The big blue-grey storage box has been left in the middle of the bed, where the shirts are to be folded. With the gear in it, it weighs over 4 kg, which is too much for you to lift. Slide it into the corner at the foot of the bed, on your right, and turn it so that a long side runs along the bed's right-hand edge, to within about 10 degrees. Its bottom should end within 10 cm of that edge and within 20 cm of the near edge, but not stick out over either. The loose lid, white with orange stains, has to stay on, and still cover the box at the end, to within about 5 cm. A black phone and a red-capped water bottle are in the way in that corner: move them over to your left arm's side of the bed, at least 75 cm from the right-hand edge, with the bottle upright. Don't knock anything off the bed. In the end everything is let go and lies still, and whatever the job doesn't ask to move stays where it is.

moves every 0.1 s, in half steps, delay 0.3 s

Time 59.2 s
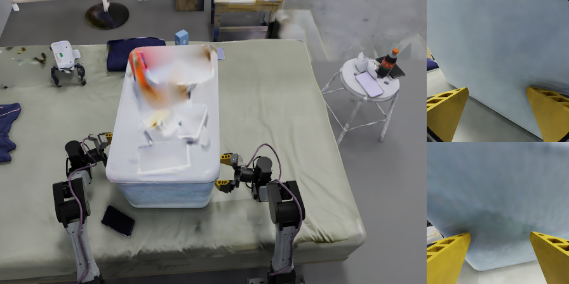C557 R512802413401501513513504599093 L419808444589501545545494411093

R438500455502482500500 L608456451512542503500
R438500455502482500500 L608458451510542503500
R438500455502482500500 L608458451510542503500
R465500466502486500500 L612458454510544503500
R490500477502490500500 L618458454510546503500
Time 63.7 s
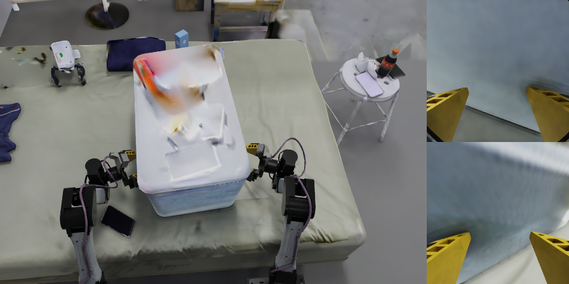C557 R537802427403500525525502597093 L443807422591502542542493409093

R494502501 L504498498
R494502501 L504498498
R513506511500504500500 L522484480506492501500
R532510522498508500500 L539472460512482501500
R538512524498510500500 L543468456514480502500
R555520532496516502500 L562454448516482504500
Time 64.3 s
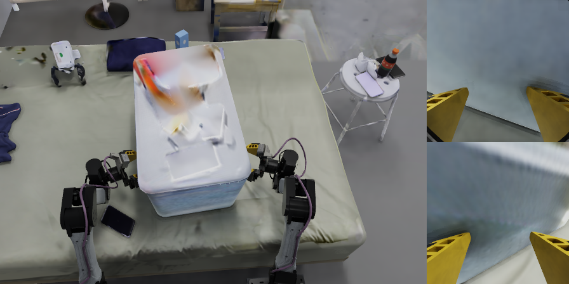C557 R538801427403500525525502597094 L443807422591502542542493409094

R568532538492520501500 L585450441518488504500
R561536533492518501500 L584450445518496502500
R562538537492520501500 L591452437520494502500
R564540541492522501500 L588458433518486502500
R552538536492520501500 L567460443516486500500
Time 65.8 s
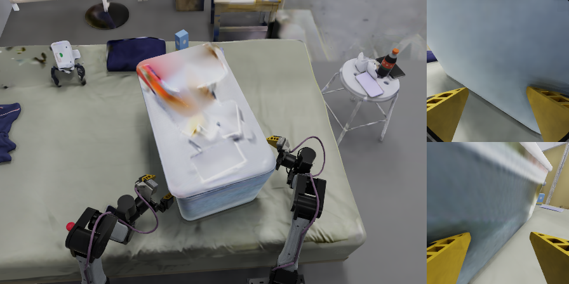C557 R559803441411499545545498589094 L465807400563507577577498437093

R465528488492498501500 L461486504513482495500
R452524479492490501500 L449488529513494495500
R439518469492482501500 L438492552508504497500
R428510462494474501500 L437488564508512497500
R419504453494468499500 L457480566510524497500
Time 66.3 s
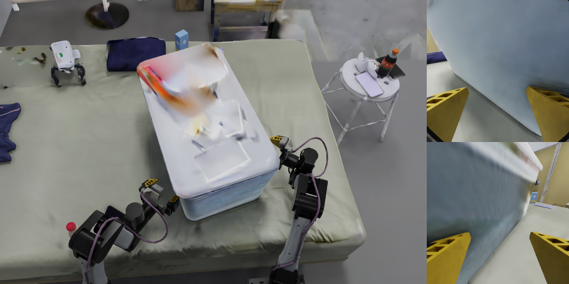C557 R562804443414499550550500586094 L467807398554506584584500445094

R411500444496462500500 L473486561506534499500
R410496440496458500500 L482498558502538500500
R414494436498460500500 L479502560500540500500
R425492434498462500500 L484508559498542502500
R431494432498464500500 L484510557498540502500
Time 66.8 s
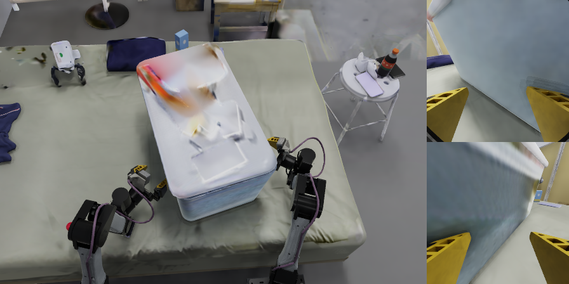C557 R558804441411500546546502589093 L455806413559501581581500441094

R433494426498466500500 L482512558496540502500
R434496418500468500500 L479512560496538502500
R437498415500468500500 L479514560494538501500
R437498413502468500500 L477514560494536501500
R437498413502468500500 L481514562494538501500
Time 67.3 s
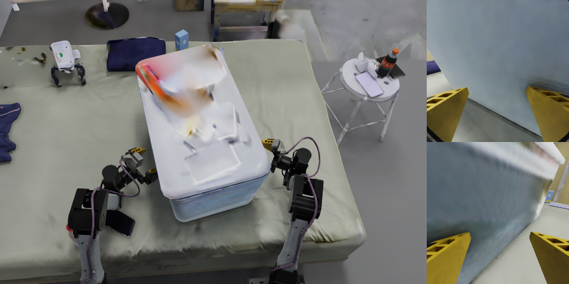C557 R553803437408500540540503592093 L451805428574499568568501426094

R439500415502470500500 L484516555492534501500
R439500415502470500500 L507514531492528501500
R439502417502470500500 L532510505490522501500
R437502411500468500500 L562500485492524501500
R432504402500466500500 L588490471496526500500
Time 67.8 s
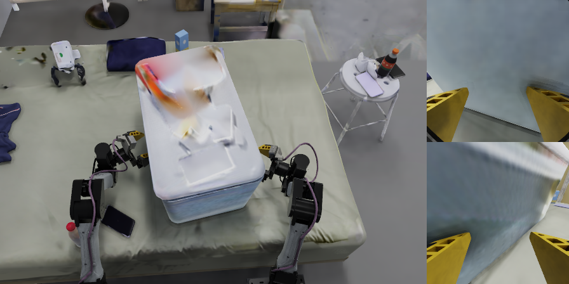C557 R549802429408500538538503592093 L446805445586499551551503414094

R432504404500464500500 L594486470498526500500
R430502400502460500500 L605482461500530500500
R427502396502456500500 L618478454500534500500
R424502387500456500500 L614478448502536500500
R423502379500454500500 L613476444502538500500
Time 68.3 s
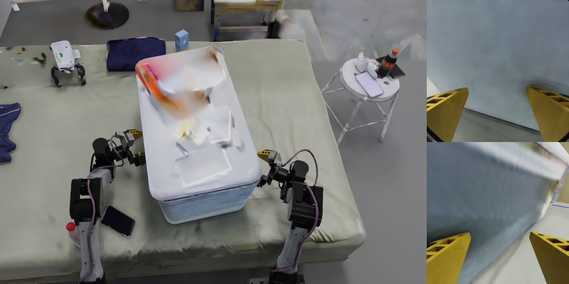C557 R548802423409500542542503591093 L444806446589501545545498411094

R421502377502452498500 L611476440504542500500
R419502379502450498500 L610474433504544500500
R418502381502450498500 L608474429504546498500
R418502381502450500500 L607472425504548498500
R417504378500450500500 L605472423506550499500
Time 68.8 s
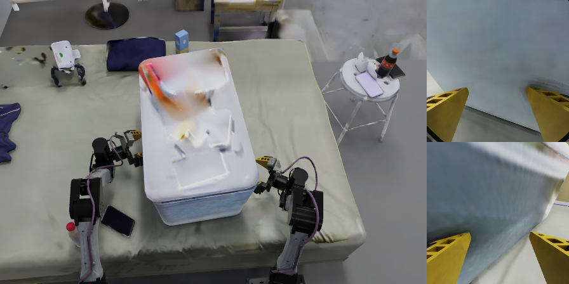C557 R547802415410500543543504590093 L444806445590501543543497410094

R418504381500450500500 L605472419506552499500
R418504381500450500500 L604472415508552501500
R420504385500450502500 L604474413508554501500
R430504402500454502500 L606474417508552501500
R434504406500456502500 L608472415506552499500
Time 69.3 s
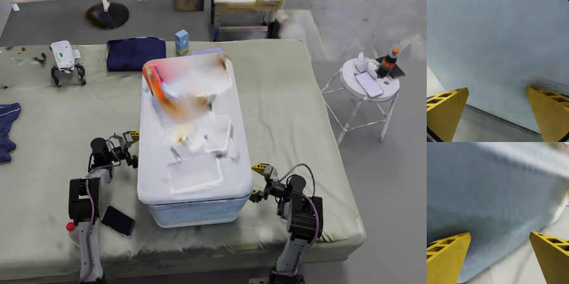C557 R543802406409501540540502591093 L444806444592501539539496408093

R437504409500458500500 L606472415506550499500
R439504411498460500500 L606472415506550499500
R445504418498462500500 L606472417506548501500
R448506424498464500500 L606472417506548501500
R451508430496468500500 L606470417506546501500
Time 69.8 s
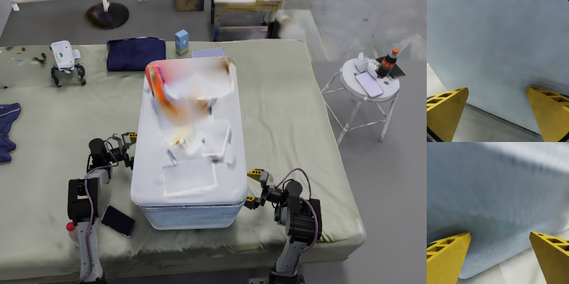C557 R538801398406500533533501594093 L443806441594501535535496406093

R453508431496472502500 L604470417506546501500
R453508431496472502500 L604470417508546501500
R455508433496474502500 L604470417508546501500
R458508441496476500500 L603468419508546501500
R461508448496478500500 L603468423508546501500
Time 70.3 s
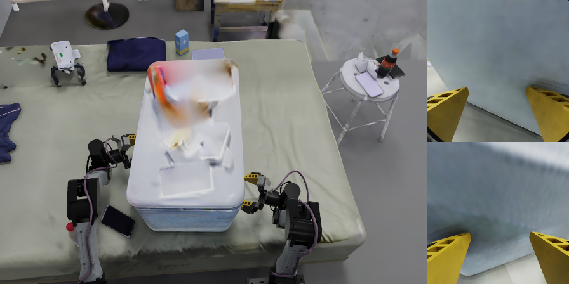C557 R535801393404500528528500596093 L442807439594501533533495406093

R465508454496478500500 L605468425508546499500
R466510458494480499500 L605468425508546499500
R468510460494480499500 L604468427508546499500
R470510463494482499500 L604468429508546501500
R470512463494482501500 L604468429508546501500
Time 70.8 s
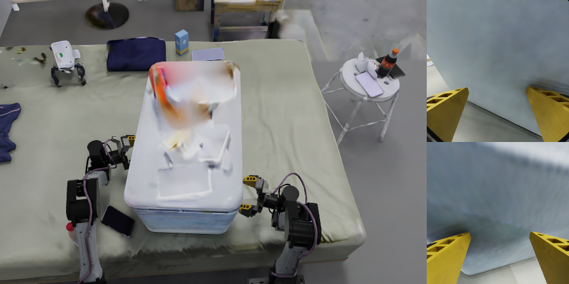C557 R533801390403500525525500597093 L442807438594501533533495406093

R470510465494482501500 L604468429508544501500
R470510465494482501500 L604468429508544501500
R472512465494482501500 L604468429508544501500
R472512465494482501500 L604470429508544501500
R495502469494494499500 L599472438508538501500
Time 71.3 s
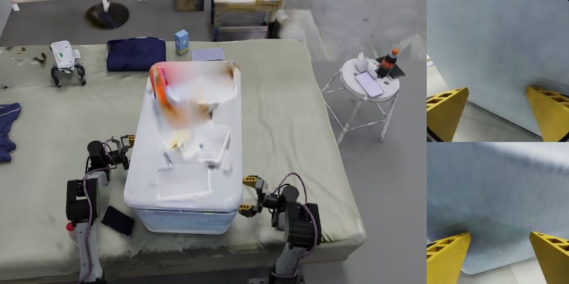C557 R533801390403500525525500597093 L442807438595501533533495406093

R519494474492504497500 L594472448508532501500
R545486479492516497500 L589474457508526501500
R569484493492528497500 L582476467508518501500
R586498507484538498500 L586478471508516501500
R591506512480542500500 L587480473506514501500
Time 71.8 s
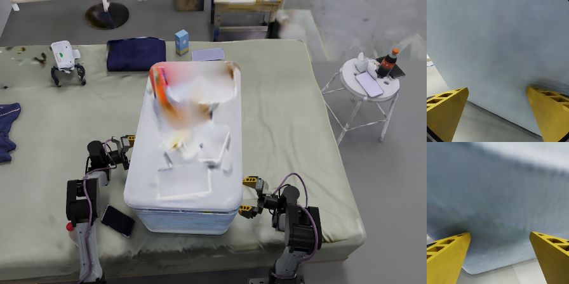C557 R533799388403500524524500597093 L442807438595501533533495406093

R589504510480544500500 L598480470506516501500
R589502512480544498500 L608482465506518501500
R589498514478544498500 L619484463506520501500
R591492516478544496500 L625484459506520501500
R591492514476544495500 L627484457506522501500
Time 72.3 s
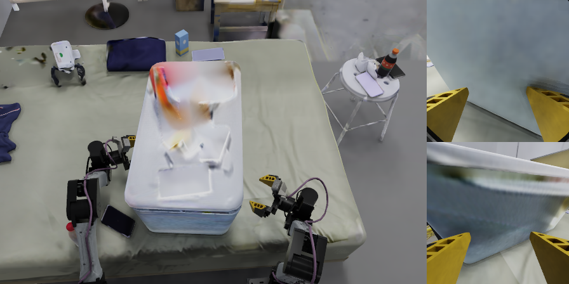C557 R549790388411502545545496589094 L443807438595501532532496405093

R590494508472544495500 L623482457506520501500
R588494503470544495500 L619482459506520501500
R586492501469544493500 L613482460506518501500
R585490497469544493500 L611482462508518501500
R583486495469544493500 L609482461506516501500
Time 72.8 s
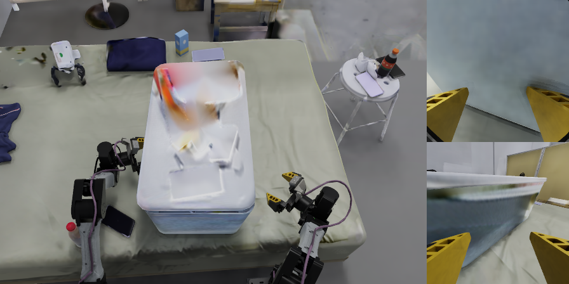C557 R566782391426509567567496574094 L453808435596501528528496404093

R579482494468544495500 L611482462506518499500
R577476494466544494500 L611484462506518499500
R573468496468544497500 L613486460506518499500
R571462496468546497500 L613488460506520501500
R567460493468548499500 L609490459506522501500
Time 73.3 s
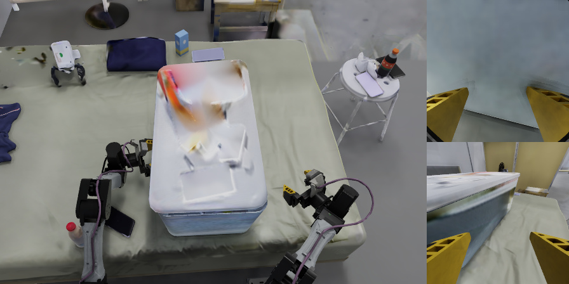C557 R581773392447521582584498555094 L461808433597501523523496403093

R565458493466550500500 L607490459504526498500
R559454490468554503500 L605492459504528500500
R555454490467556507500 L605494459504530500500
R550458487467560509500 L603496459502528500500
R540456486467562510500 L603498459502528500500
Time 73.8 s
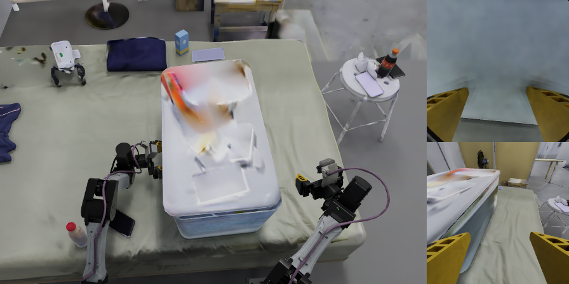C557 R592758393470534589594496533094 L471808430599501514514497401093

R536458486466564512500 L607500455504528500500
R536462484468568513500 L612500452502530500500
R538482484470560513500 L616502450502530500500
R540502482473552511500 L618504446502530500500
R540524486477538510500 L621506445502530502500
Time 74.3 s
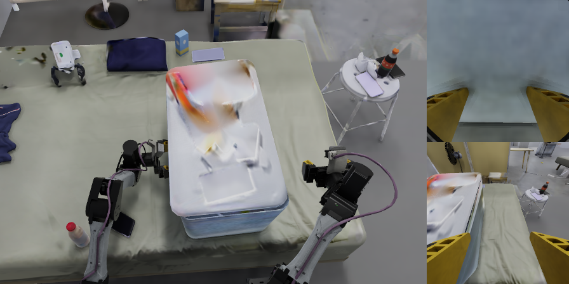C557 R595742392495542591600496507094 L477808430600501509509497400094

R533532491481526506500 L621506443502530502500
R527530495485516504500 L621508441500528502500
R522524498490512503500 L621508439500528502500
R520520500492510501500 L621510437500528502500
R520516502494508501500 L621510437500528502500
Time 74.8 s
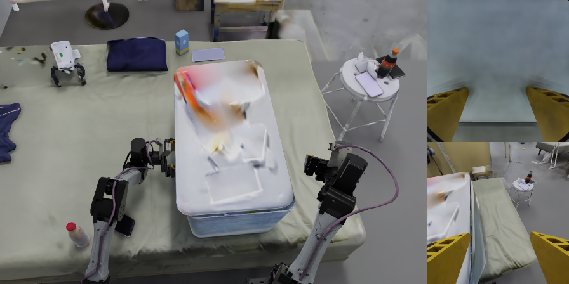C557 R597736390514551585599500484094 L484808431600502507507498400094

R516514504494506501500 L621512437500528500500
R512512501496504502500 L622512435500528500500
R506506501 L622514435500526502500
L620514434498526502500
L619514438498524502500
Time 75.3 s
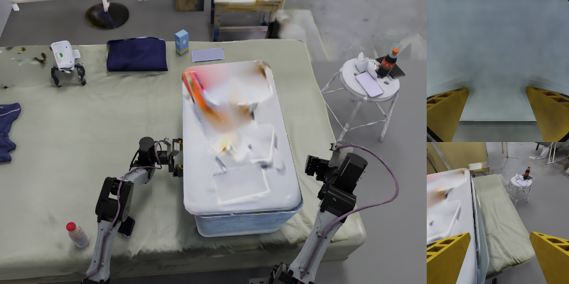C557 R599738390516553583598500481094 L491808431600502505505499400094

L617514442498522502500
L607514441496522502500
L603514443496520502500
L599514444496518502500
L596514448496516502500
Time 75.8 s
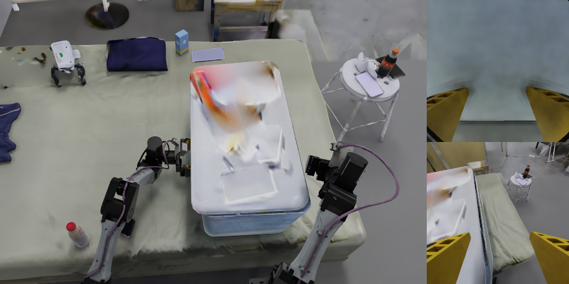C557 R600739390517554582598500480094 L499809432600503503503500400094

L596514448496516502500
L596516450496514502500
L598516452496514502500
L592514452496514504500
L588514449496514504500
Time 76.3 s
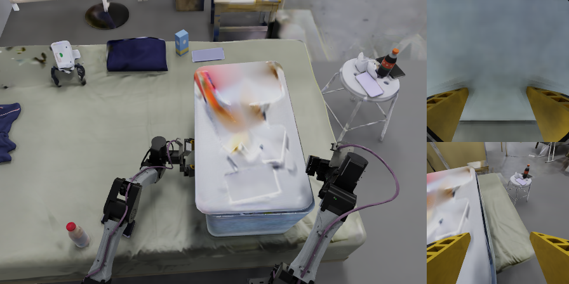C557 R600739390517554582598500480094 L503809432600503503503501400094

L582514448496514504500
L580514448496514502500
L578514448496514502500
L578514448496514502500
L578514448498514502500
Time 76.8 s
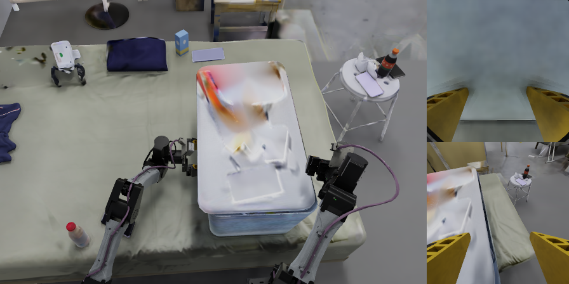C557 R600738390517554582598500480094 L505809432600503502502500400094

L578514448498512502500
L584514447496512502500
L592516446496510502500
L601516442496514502500
L609516439498516502500
L617518440498520502500
L621518441496522502500
L623518443496522502500
L619518440496522502500
L617518440494522503500
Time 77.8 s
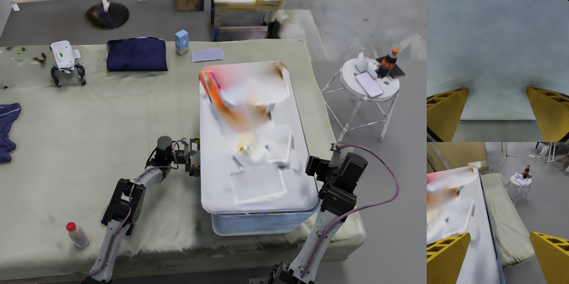C557 R600739390517554582598500480094 L509810433600503502502501400094

L617520440494522503500
L617520440494522503500
L617520438494520503500
L611520440494514503500
L605520441494508503500
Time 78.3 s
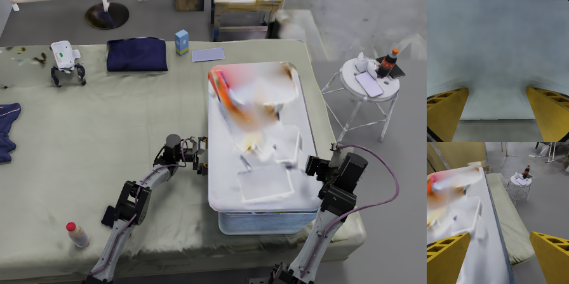C557 R600739390517554582598500480094 L516810435600503500500502400094

L596520448494498503500
L590520453494488501500
L585522461494478501500
L580514470496468502500
L579488476504464500500
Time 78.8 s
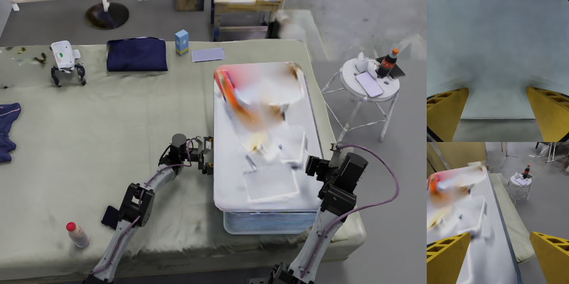C557 R600739390517554582598500480094 L521812435600503499499501400094

L578466482508462499500
L582460483510464497500
L582460483510464497500
L583460481510468497500
L581458479510472497500
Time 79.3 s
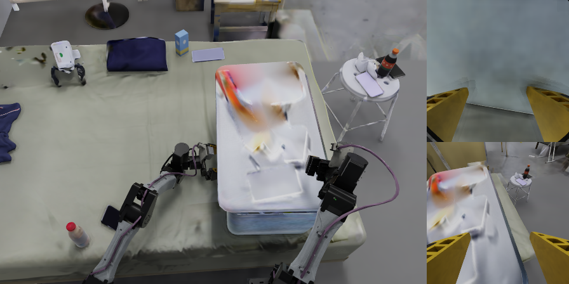C557 R600738390517554582598500480094 L523820435599507515515494401094

L581458475511476495500
L579458472511476495500
L578458470511478495500
L578460468511480495500
L578460466509482495500
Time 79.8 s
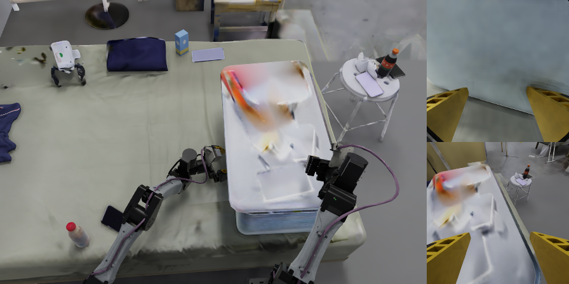C557 R600738390517554582598500480094 L529821436595508530530496405094

L578460464509482495500
L579460462509484495500
L580460462509484495500
L583460461509486495500
L585460459509488495500
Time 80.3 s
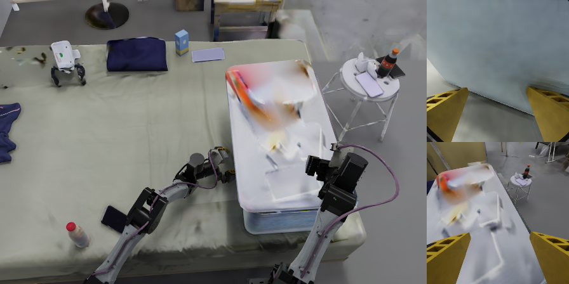C557 R600738390517554582598500480094 L534821436591509542542498409094

L585460459509490495500
L585462459509490493500
L583462459509490493500
L583464457509492491500
L581466456507492493500
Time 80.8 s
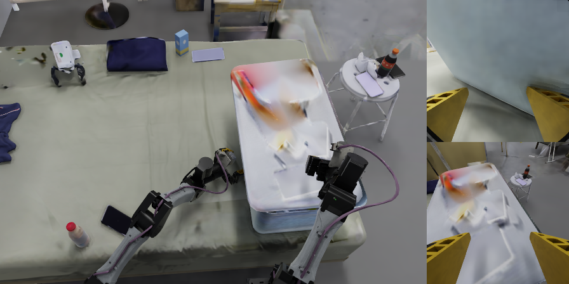C557 R600738390517554582598500480094 L539821436585511552552499415094

L581466454507492493500
L579468454507494493500
L577468454507496493500
L573470454507498491500
L570470451507500493500
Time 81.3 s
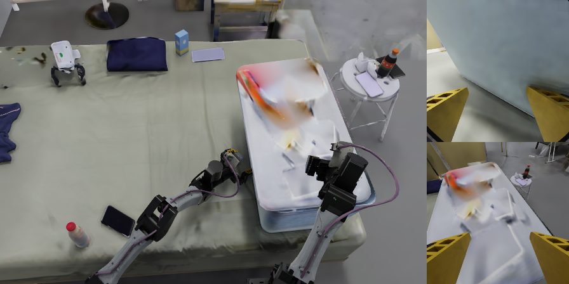C557 R600738390517554582598500480094 L546820437578511562562501422094

L570472451505502492500
L570472451505502492500
L568472451505504492500
L560472448505508492500
L556474448505510492500
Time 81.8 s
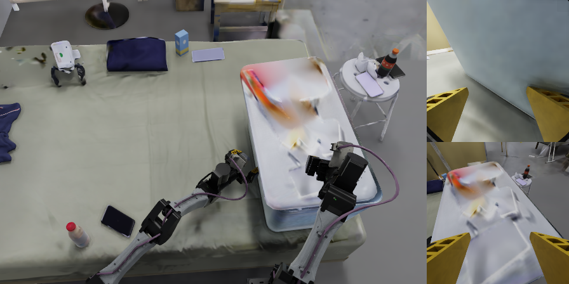C557 R600738390517554582598500480094 L550820437573510568568502427094

L554474447505514492500
L554474447505514492500
L554474447505514492500
L554474447505514492500
L554474447505514492500
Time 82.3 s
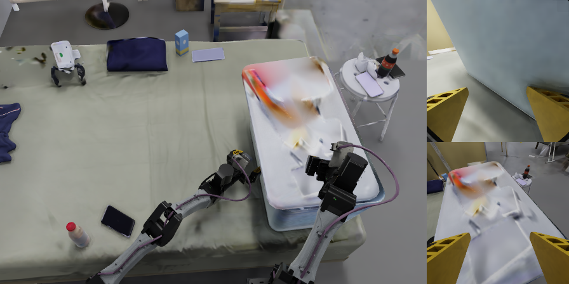C557 R600738390517554582598500480094 L551820437570510570571502429094

L554474447505514492500
R474504515 L524478446505512492500
R450508531 L496484445505508492500
R440508538500500500500 L478484447505508492500
R439504540 L444436474511498487500
R447502541502510498500 L422388500518492480500
R471502531500512498500 L434370517521490476500
R472506533500512500500 L434368519523488476500
R466508539500512500500 L434378501518488482500
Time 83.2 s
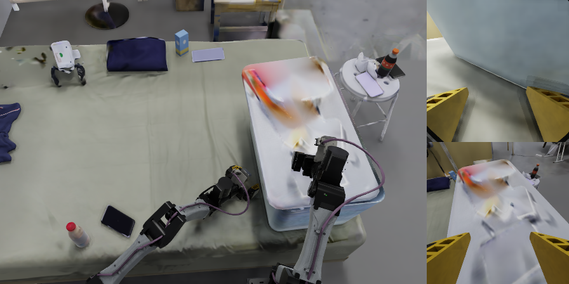C557 R587740396511555583599500486094 L549834424573521565566502425094

R445506546500510498500 L424396480509488489500
R436504549502508498500 L422388478509486489500
R442500550502512498500 L422374481509482487500
R445490548506512499500 L419372485509480489500
R445484548508512499500 L415382485509480491500
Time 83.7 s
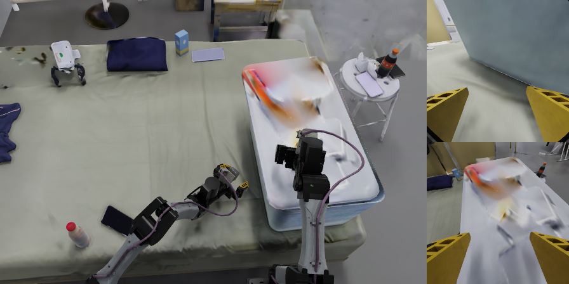C557 R575744404511557581599500487094 L537825422571519568569502428094

R443484548510512499500 L413392483507480493500
R443488548508510501500 L412404480505478494500
R441488548508510501500 L412412478502478496500
R438488550508510501500 L412416476500478498500
R436490549506510501500 L410420474498478498500
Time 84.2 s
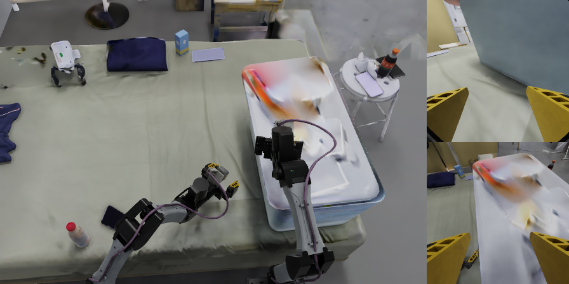C557 R560747413511559580599499488094 L524810415566518572573502432094

R436490549506508499500 L408426474498478500500
R437494547506508499500 L423442484498482500500
R437498543504508498500 L441460492500484500500
R437500543502508498500 L454474497500486500500
R437506543500508498500 L462488498498488500500
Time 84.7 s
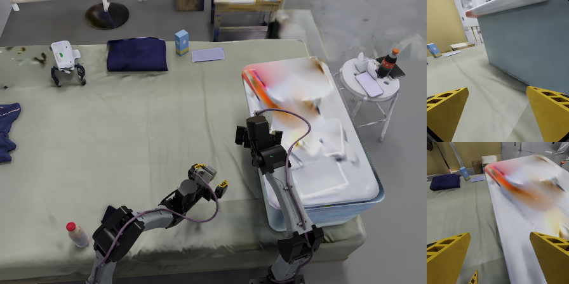C557 R546748423510558581599499488094 L513799408561519577578502438094

R441518544498508498500 L468484501500490498500
R445526540496506496500 L472476503502492496500
R458546538496506496500 L474472503505492494500
R470560537499506494500 L474470503505492494500
R478566538498508496500 L474470503505492494500
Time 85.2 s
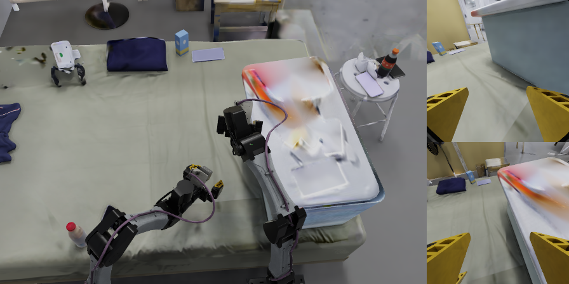C557 R530750435509556582599501489094 L508797407558522578580502440094

R484574535502506496500 L477470506505492494500
R489582527504506498500 L485480504504494496500
R496582516504506498500 L494494503
R515526506510504501500
R530468501519504506500
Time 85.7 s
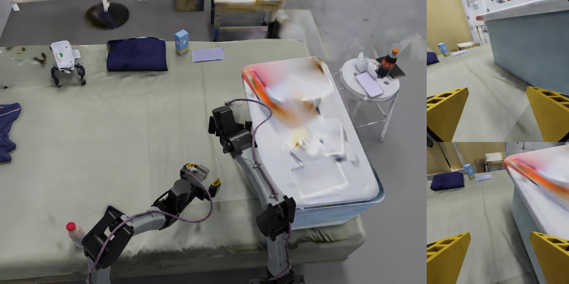C557 R524764442511560580599498488094 L505793407556520580582502443094

R545438497521504508500
R553436494519504506500
R553450494514502503500
R555468492508502499500
R569472493506506497500 L502504500
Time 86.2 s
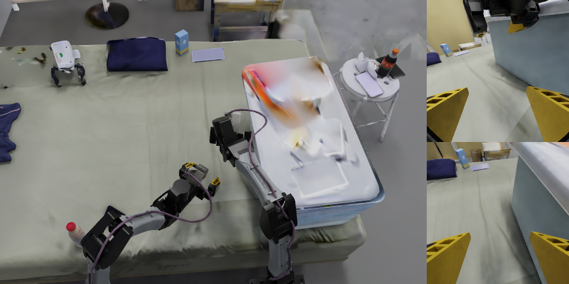C557 R527777442512561578599497487094 L504793407555520581583502444094

R583468493509510495500 L502506500
R579464494507512495500 L502506500
R565458493507512493500 L502506500
R538434488507514493500 L500506500
R524410482507516491500 L502506500
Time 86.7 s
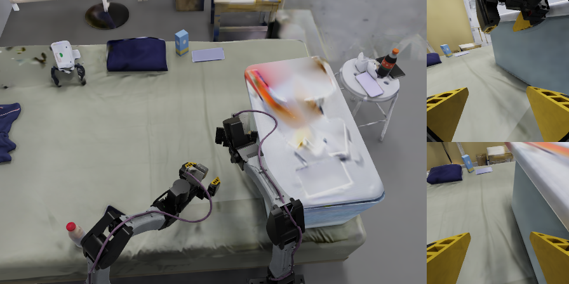C557 R531775441505560580600502492094 L505792407555519581583502444094

R516396480507516491500 L502506500
R520396468507516491500 L500506500
R521426454499512492500 L502506500
R516448441491508491500 L500506500
R520446426493506491500 L500506500
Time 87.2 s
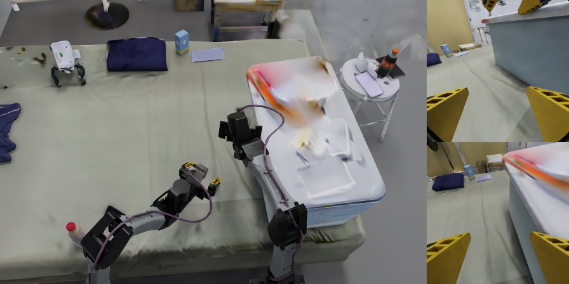C557 R534761440507555583599503490094 L505792407555519581583502444094

R525438414497506494500 L502506500
R530440405499506494500 L500504500
R531438399500506496500 L500504500
R533444397502506496500
R533458401501506494500
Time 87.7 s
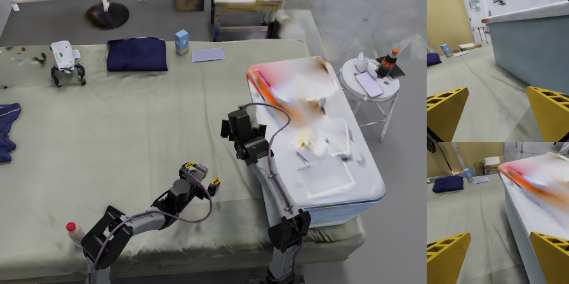C557 R535751431510557582599500488094 L505793407555519581583502444094

R528480429497506494500
R525484438497506494500
R522490444497506494500
R520488442497506494500
R522482442499506494500
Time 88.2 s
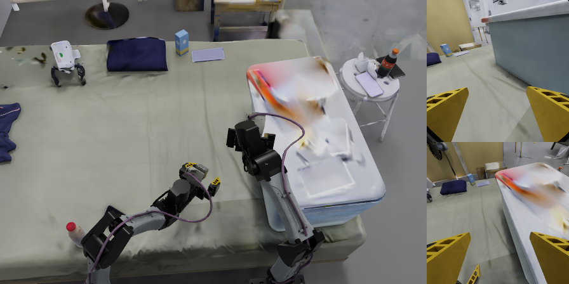C557 R539740415509554584599502488094 L505793407555519581583502444094

R523482450501506494500
R523484458499506494500
R520488464499506494500
R517492470498506496500
R517488470500506496500
